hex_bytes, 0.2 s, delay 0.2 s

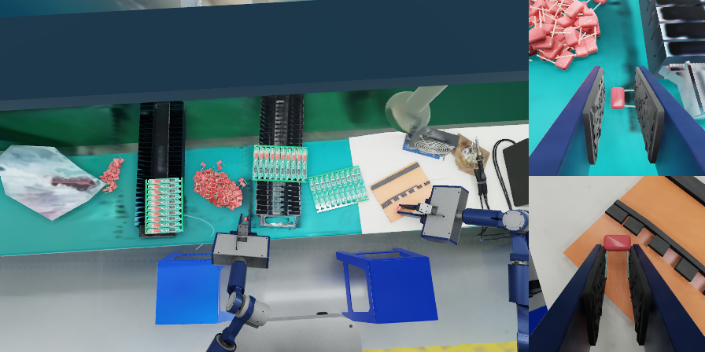R 424 1132 152, -56 81 19, 32 0 95, 14. L -59 1141 125, 5 69 73, 100 1 -7, 20. Camera 1162, 0 97 22, 100 0 0

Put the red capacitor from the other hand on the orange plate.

8017FF7FF800800800FFF804801803800800800CC6
